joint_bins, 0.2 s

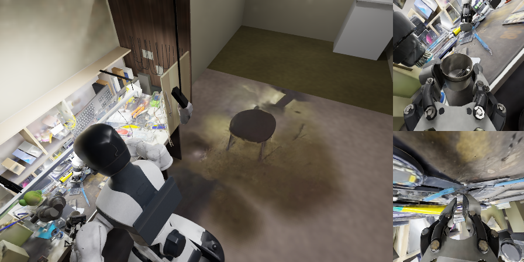R joints -17 -76 28 -73 156 3 -74, 515 48 22, 18 46 -87, -81 57 14, 11. L joints -36 46 83 -137 94 7 13, 300 208 64, 88 -47 -9, -45 -72 -53, 59. Camera -526 269 1293, 33 -59 -74, -87 -49 0

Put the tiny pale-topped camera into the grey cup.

128 128 128 128 128 128 128 25 128 128 128 128 128 128 128 102
